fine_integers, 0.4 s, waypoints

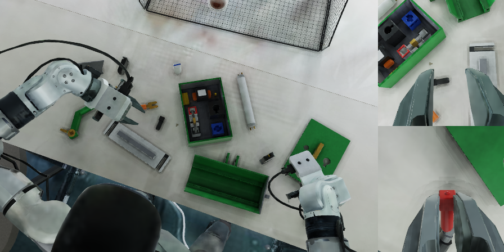R 242 -306 28, 3 3 -100, 63 -78 0, 12. L 265 104 160, -1 -72 -69, -95 22 -22, 25. Camera 83 -81 889, 26 10 -96, 33 -95 -1
24194,-30557,2804,-29457,-10341,-673,1207,26464,10426,16004,14776,-20443,8699,2453

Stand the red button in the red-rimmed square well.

20910,-32944,7650,-29957,-15742,-3153,0,28279,6075,14763,16269,-20390,3781,2502
